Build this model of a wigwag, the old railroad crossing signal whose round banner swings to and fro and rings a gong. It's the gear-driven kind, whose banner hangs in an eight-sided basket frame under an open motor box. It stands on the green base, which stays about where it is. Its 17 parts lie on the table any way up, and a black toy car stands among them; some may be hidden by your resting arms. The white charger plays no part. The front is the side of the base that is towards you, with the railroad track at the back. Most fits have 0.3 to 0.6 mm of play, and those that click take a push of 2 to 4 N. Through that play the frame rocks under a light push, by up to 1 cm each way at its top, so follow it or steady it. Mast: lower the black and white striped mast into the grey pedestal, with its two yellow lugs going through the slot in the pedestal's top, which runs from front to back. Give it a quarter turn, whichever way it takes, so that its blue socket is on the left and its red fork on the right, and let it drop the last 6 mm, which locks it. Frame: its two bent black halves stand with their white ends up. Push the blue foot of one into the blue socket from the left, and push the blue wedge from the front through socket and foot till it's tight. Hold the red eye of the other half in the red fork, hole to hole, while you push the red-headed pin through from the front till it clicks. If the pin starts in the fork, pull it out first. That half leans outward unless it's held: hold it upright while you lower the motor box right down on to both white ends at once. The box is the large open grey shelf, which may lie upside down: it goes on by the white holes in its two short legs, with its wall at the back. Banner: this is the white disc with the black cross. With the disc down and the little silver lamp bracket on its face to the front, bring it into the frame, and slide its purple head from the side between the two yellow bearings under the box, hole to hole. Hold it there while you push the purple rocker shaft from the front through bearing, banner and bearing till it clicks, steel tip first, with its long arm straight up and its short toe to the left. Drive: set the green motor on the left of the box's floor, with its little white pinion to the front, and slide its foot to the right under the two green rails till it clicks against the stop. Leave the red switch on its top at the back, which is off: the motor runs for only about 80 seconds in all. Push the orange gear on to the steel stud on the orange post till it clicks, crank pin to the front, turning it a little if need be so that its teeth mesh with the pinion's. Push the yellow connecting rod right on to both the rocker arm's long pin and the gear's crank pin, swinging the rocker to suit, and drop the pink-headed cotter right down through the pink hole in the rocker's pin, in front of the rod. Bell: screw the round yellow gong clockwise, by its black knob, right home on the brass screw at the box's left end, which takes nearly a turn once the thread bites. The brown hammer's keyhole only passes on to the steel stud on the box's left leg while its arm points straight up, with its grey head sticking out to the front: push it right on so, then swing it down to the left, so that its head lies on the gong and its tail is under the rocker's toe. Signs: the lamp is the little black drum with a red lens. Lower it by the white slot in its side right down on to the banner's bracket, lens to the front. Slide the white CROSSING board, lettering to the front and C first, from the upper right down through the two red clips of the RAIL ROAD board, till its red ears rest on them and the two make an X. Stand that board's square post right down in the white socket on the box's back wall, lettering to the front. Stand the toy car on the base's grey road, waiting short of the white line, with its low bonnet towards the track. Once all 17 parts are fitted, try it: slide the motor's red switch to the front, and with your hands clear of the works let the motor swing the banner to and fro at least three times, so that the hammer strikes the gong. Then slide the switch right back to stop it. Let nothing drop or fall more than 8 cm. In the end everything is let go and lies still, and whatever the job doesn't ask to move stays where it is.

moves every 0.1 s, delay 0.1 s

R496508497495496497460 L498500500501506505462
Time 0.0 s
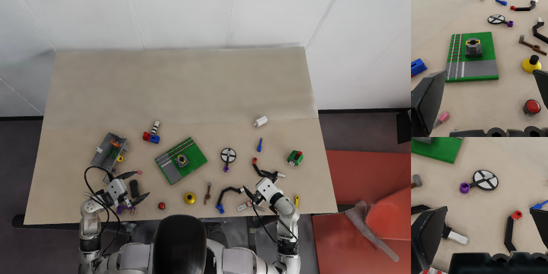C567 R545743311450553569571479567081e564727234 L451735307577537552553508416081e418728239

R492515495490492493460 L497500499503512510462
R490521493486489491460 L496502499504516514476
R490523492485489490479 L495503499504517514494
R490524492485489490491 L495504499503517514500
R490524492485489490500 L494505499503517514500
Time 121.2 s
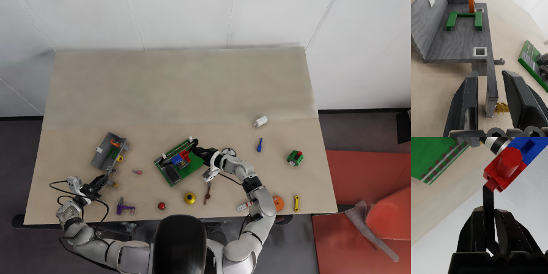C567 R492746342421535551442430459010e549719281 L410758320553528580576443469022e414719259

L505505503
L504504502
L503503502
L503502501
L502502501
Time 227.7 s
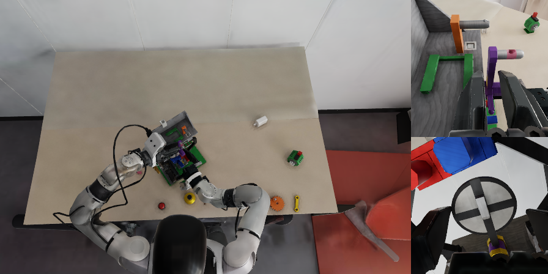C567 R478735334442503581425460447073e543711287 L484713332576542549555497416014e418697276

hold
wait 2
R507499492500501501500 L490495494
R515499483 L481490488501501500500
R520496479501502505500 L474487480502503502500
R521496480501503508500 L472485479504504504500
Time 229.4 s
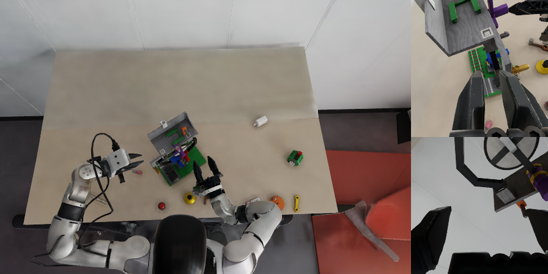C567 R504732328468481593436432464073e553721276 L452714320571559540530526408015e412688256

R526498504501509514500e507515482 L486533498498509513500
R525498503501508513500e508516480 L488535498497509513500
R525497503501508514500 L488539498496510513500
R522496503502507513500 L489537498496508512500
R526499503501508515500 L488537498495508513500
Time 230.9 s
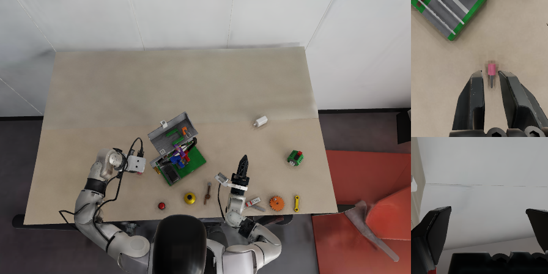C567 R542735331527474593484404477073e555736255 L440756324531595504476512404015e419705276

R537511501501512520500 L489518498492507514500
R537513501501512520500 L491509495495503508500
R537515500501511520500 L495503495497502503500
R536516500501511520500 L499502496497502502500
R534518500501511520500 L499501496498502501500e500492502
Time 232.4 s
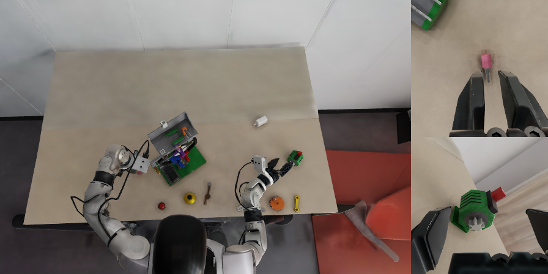C567 R582754333576513564546420461073e546741258 L437762323516598494468500405015e424706282

R506508500500503506500 Le501493502
R505507501500502506500
R505508502500502506500 L500503498
R504507502501502506500
R504506502501502505500
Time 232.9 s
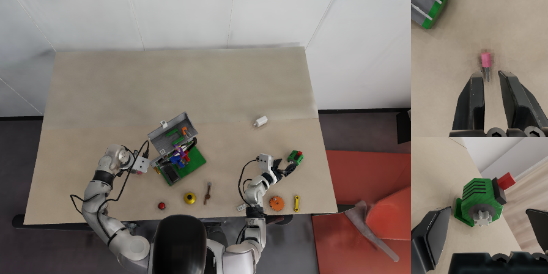C567 R586758333578522558552426458073e546740261 L437762323516599494468500405015e424704282

R503506502501502505500
R503506502500501505500
R501503502
R499501501
R498498501
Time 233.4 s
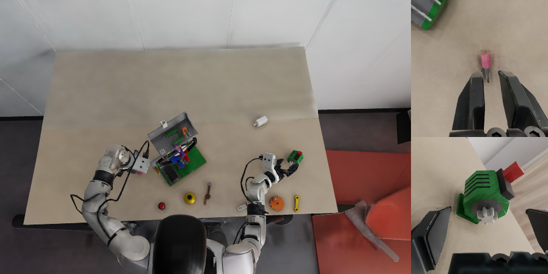C567 R588760333578527556556430456073e545739262 L437762323516598494468500405015e424704282

R498498501
R498498501
R498498501
R498499501
hold
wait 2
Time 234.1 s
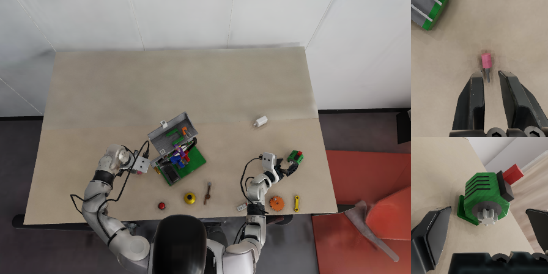C567 R588760334578527557556430456073e545739262 L437762324516598494467500405015e424704282

hold
hold
R502500502500500500492
R505501504500500500492
R506502504
R506502505
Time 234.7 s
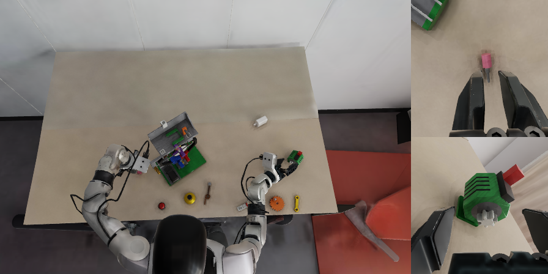C567 R589760334578526557556429456066e546739263 L437762324516598494467500405015e424704282

R506502505
R505501505
R506501505
R506501505501500502500
R506502504
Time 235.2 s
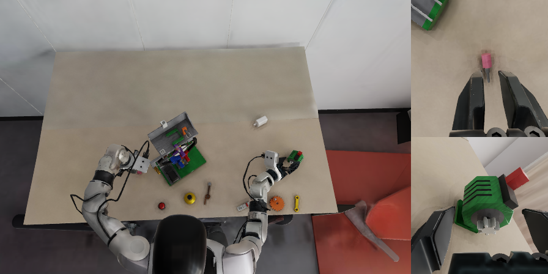C567 R591761336578526557556429457065e546737265 L437762324516598494467500405015e424704282

R505502504
R505501505
R505501505
R505501504
R504501503
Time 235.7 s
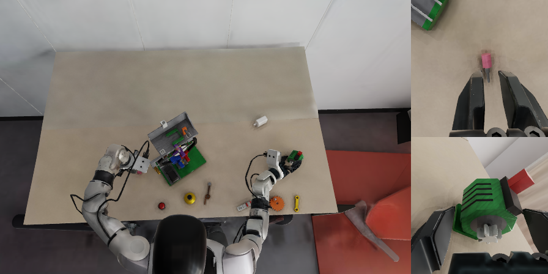C567 R593761338577526558556430457065e547736267 L437762324516598494467500405015e424704282

R503500502
R501500502
R501499502
R500499502
R500498502
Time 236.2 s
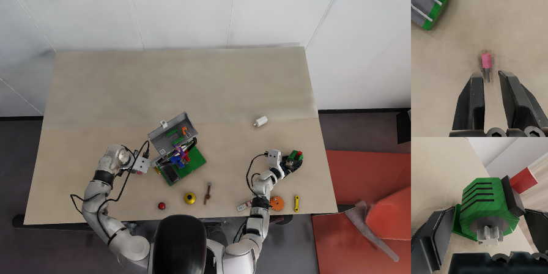C567 R594762338577527557556430456065e547736268 L437762324516598494467500405015e424704282

hold
hold
hold
R500500500500500500460
R500500500500500500460
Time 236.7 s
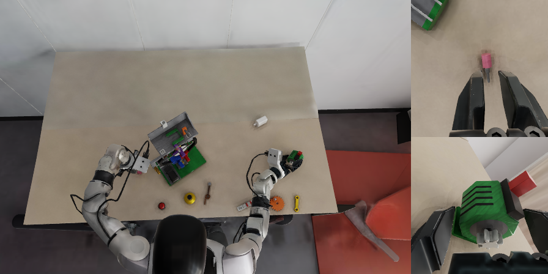C567 R594761338577527557557430456053e547735268 L437762324516598494467500405015e424704282

R500501500500500500460
R500501500500500500460
R500501500500500500460
hold
hold
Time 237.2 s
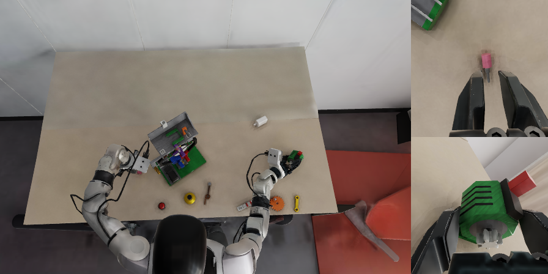C567 R594761338577526558557430456052e547735268 L437762324516598494467500405015e424704282

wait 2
R498489501500499501490
R496477503501499501490
R489465509504496503490
R486454516509494503490
R479448523511492506490
R474447526512490508490
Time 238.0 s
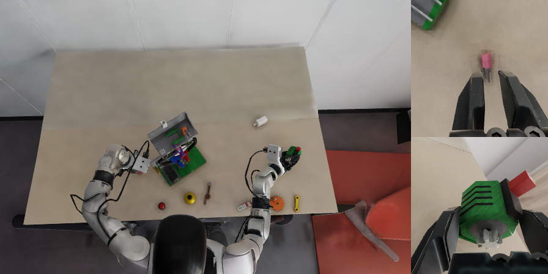C567 R589753341572531562564435458052e548735267 L437762324516598494467500405015e424704282

R468444527513488509490
R466443524514487509490
R463443521513486509490
R461442518512485508490
R459442514511484507490
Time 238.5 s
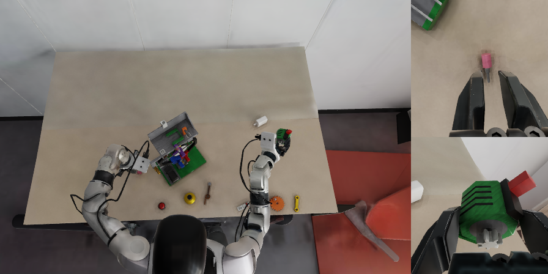C567 R574734352553532579581453465052e548731272 L437762324516598494467500405015e424704282

R458444511511483506490
R455446507510482505490
R453447504510482504490
R450449500509481503490
R449451497508481502490
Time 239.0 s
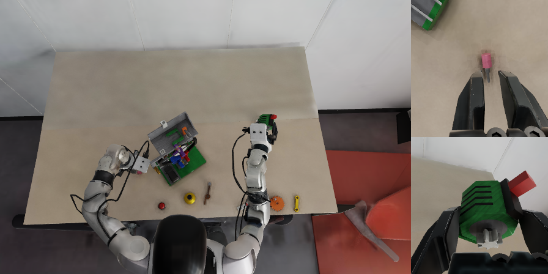C567 R554714356528527592592464483052e547725278 L437762324516598494467500405015e424704282

R448454493507481501490
R447456491506481500490
R452463489505483499490
R457470489505485499490
R461475490504486499490
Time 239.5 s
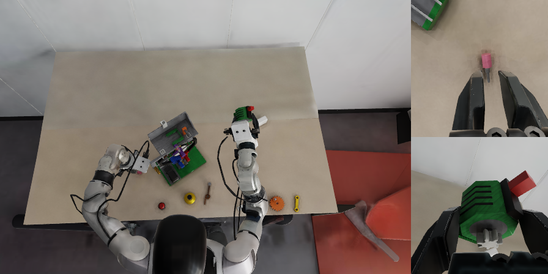C567 R530697353499522598594466509052e544718284 L437762324516598494467500405015e424704282

R461476489504487498490
R460476488504487497490
R460478487504487497490
R460480487504488497490
R460482487504488496490
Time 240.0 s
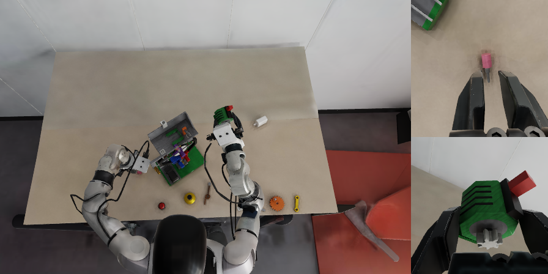C567 R515691349482521596589462525052e541713288 L437762324516598494467500405015e424704282

R460483487503488496490e491483507
R461486487503489495490
R460490486501490495490
R461493486501491494490
R460496486501491493490
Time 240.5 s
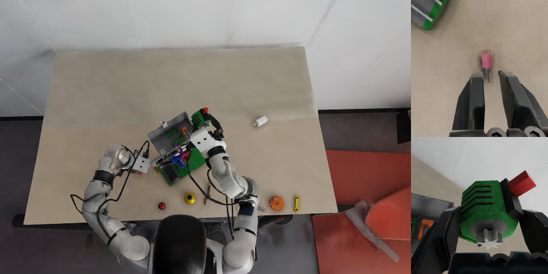C567 R495686342465521591579453540052e536706291 L437762324516598494467500405015e424704282

R461499487501493493490
R462501487501494492490
R464505488501496491490
R465509489501498490490
R468510491501499490490
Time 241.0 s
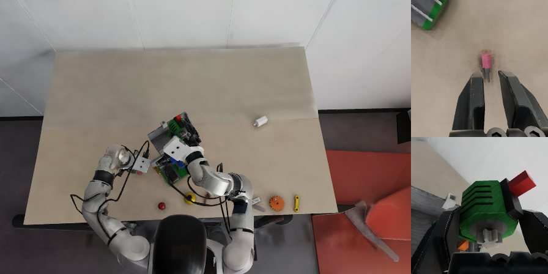C567 R478689336460527587566442548052e528700292 L437762324516598494467500405015e424704282

R474513494502501491490
R480514497503503492490
R484513498504503493490
R489507499504503495490
R494504501504503498490
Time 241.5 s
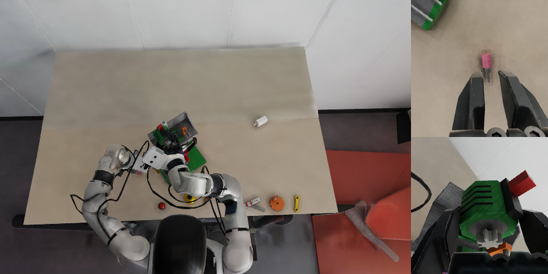C567 R468698333463532587557434549052e521700292 L437762324516598494467500405015e424704282

R498503502503503499490e501497500
R499503502503503500490e504496501
R498503502502502501490
R496501501502502502490
R498499502503502502490
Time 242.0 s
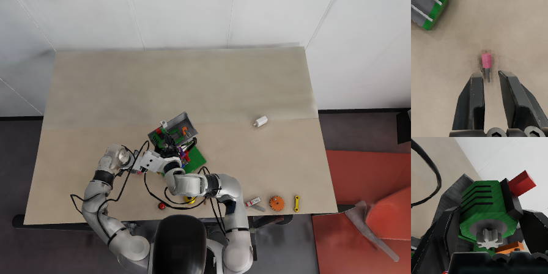C567 R467703333466532588554430546052e521700292 L437762324516598494467500405015e424704282

R500500503502503502490
R499499502503502502490e505493501
R500495503503502503490e505491501
R500494502502502503490
R498493500501501504490
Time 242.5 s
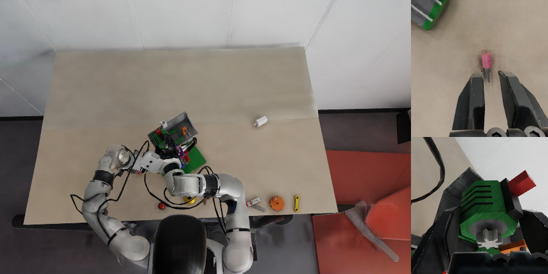C567 R467706333467533589553429546052e522699292 L437762324516598494467500405015e424704282

R500490502502502503490
R499490502502501503490
R500490502502501503490
R500491502502501503490
R500493502502501502490
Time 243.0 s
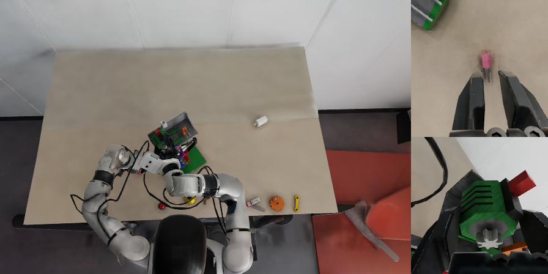C567 R467705334467532589555430545052e522699292 L437762324516598494467500405015e424704282

R500495501
R500498501
hold
hold
hold
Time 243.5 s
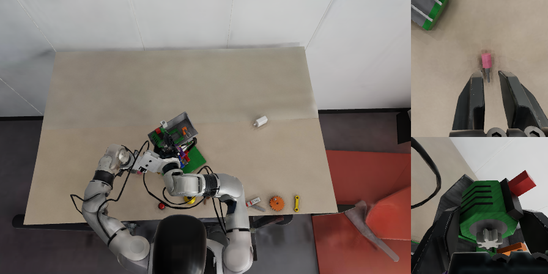C567 R467703334468530590556430543052e522699292 L437762324516598494467500405015e424704282

hold
R501503499
R501505498501500501490
R502506497
R502506496501500501490e506500501
R501505497e506495501
R500506498
